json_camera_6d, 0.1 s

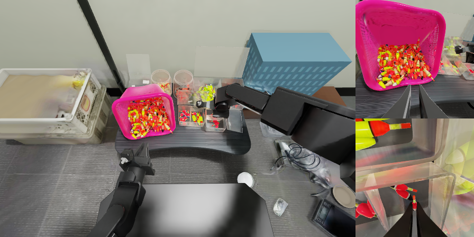R 198 -28 754, 15 30 94, 13 -95 28, 5. L -116 97 559, 13 -73 67, 98 2 -17, 12. Base. Camera 656, 0 -50 -87
{"right": {"position": [0.198, -0.028, 0.754], "rotation": [-0.979, -0.082, 0.187, 0.133, -0.951, 0.279], "gripper": 0.005}, "left": {"position": [-0.116, 0.097, 0.559], "rotation": [-0.114, -0.683, -0.722, 0.985, 0.017, -0.172], "gripper": 0.012}, "base": [0.000, 0.000, 0.000]}

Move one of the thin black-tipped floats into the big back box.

{"right": {"position": [0.192, -0.028, 0.750], "rotation": [-0.981, -0.077, 0.179, 0.125, -0.952, 0.279], "gripper": 0.000}, "left": {"position": [-0.116, 0.097, 0.559], "rotation": [-0.116, -0.683, -0.721, 0.985, 0.016, -0.173], "gripper": 0.013}, "base": [0.000, 0.000, 0.000]}
